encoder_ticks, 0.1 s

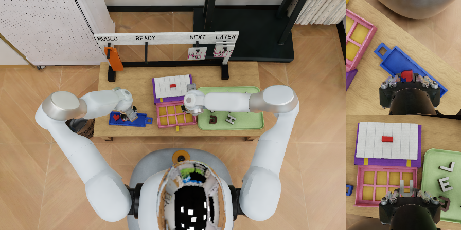R joints 23 67 -91 95 151 -15 53, 459 -45 300, 19 3 -98, 15 -99 0, 37. L joints -34 -52 118 -90 -3 -5 37, 427 276 240, 0 0 -100, -60 80 0, 33. Camera 32 32 1584, 29 1 -96, 0 -100 -1
2310,2811,1011,3127,3762,1882,2646,37,1664,1461,3389,1025,2015,1994,2471,33

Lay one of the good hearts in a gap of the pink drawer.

2277,2906,1045,3051,3795,1899,2681,27,1664,1461,3389,1026,2015,1994,2471,22
